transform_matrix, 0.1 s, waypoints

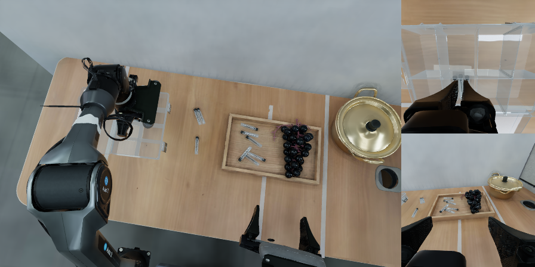R 180 -163 131, 92 -3 -39, -6 -100 -5, 99. L 386 238 29, 1 0 -100, -100 -6 -1, 12. Camera 165 8 750, 27 5 -96, 18 -98 0
right matrix: 0.389 -0.057 0.919 0.180 -0.072 -0.997 -0.031 -0.163 0.918 -0.054 -0.392 0.131; gripper: 0.099
left matrix: 0.063 -0.998 0.010 0.386 -0.998 -0.063 -0.002 0.238 0.003 -0.010 -1.000 0.029; gripper: 0.012

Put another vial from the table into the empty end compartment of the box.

left matrix: 0.064 -0.998 0.020 0.385 -0.998 -0.064 0.004 0.239 -0.003 -0.020 -1.000 0.044; gripper: 0.013
